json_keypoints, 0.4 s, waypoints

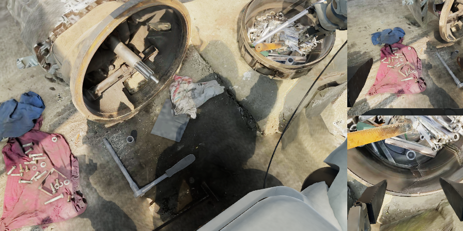R 356 -680 260, 7 -3 -100, -31 -95 1, 69. L 302 446 541, 74 -32 -59, -39 -92 1, 101. Camera 154 35 1343, 22 -15 -96, -56 -83 0
{"right": {"points": [347.0, -676.3, 379.2, 369.5, -637.7, 259.3, 341.6, -722.0, 259.8]}, "left": {"points": [212.6, 485.2, 611.6, 277.9, 390.5, 541.9, 325.7, 502.1, 540.8]}}

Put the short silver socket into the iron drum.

{"done": true}
